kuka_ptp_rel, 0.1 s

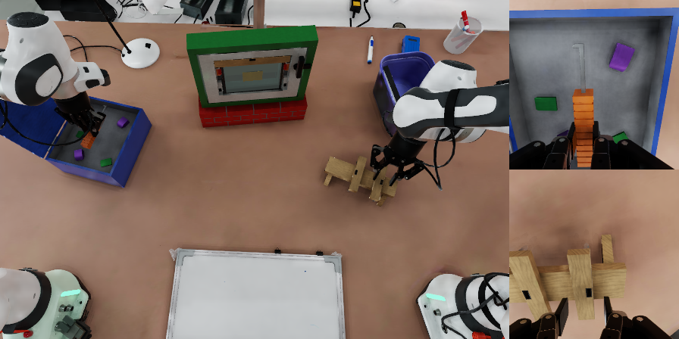R joints 35 5 -16 -146 23 129 25, 321 -366 88, -39 14 -91, -39 -92 2, 44. L joints -27 3 17 -139 5 132 1, 436 469 131, -16 7 -98, -24 -97 -3, 20. Camera 0 2 927, 38 0 -93, 1 -100 1

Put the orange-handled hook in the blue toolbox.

R: PTP_REL {A1 -0.01, A2 0.49, A3 0.04, A4 0.08, A5 0.36, A6 0.29, A7 -0.37}
R: GRIP(44.5)
L: PTP_REL {A1 0.07, A2 0.50, A3 -0.07, A4 -0.19, A5 -0.21, A6 0.80, A7 0.28}
L: GRIP(0.0)
